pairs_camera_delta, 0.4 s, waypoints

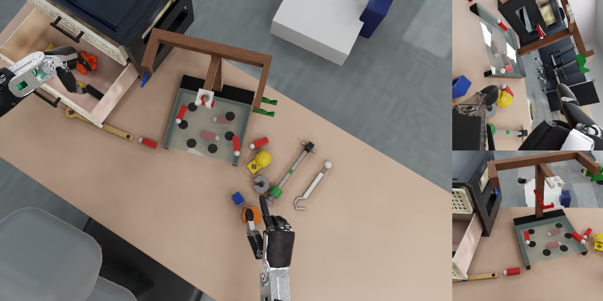R 67 127 948, -27 -87 41, 36 -48 -80, 68, tips 22 -2 163, 10 80 151, -2 34 79, -16 33 80, -26 24 71. L -366 -185 1082, 23 29 93, 7 -96 28, 54, tips -23 7 164, -11 72 149, 2 34 81, 17 32 80, 27 23 72. Camera 1097, 1 -23 -97

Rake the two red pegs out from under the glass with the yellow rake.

R: position x=+0 y=+0 z=+0 rotation rx=+0.1 ry=+0.1 rz=-0.1 grip=+5 thumb thumb_x=+0 thumb_y=+1 thumb_z=+0 index index_x=+0 index_y=-1 index_z=+0 | L: position x=+22 y=+26 z=+1 rotation rx=+4.4 ry=-11.1 rz=+25.7 grip=+5 thumb thumb_x=+0 thumb_y=+1 thumb_z=+0 index index_x=+0 index_y=+0 index_z=+0
